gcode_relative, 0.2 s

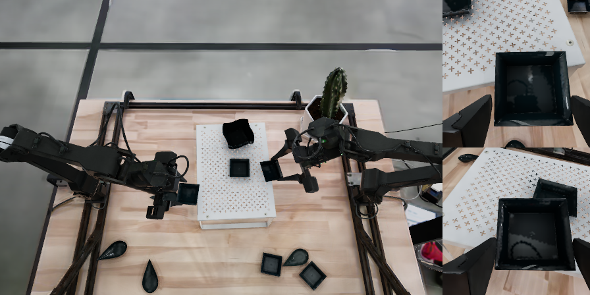R 24 -140 206, -15 82 -56, 96 26 11, 60. L -49 143 198, -2 -63 -77, -99 12 -8, 60. Camera -305 24 1040, 43 0 -90, 1 -100 0

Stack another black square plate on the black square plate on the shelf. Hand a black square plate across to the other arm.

T1 G91 G1 X2.8 Y11.5 Z2.8 A-0.6 B0.2 C-1.2 S49.9
T2 G91 G1 X5.6 Y-7.7 Z2.8 A-0.1 B0.2 C0.4 S48.9
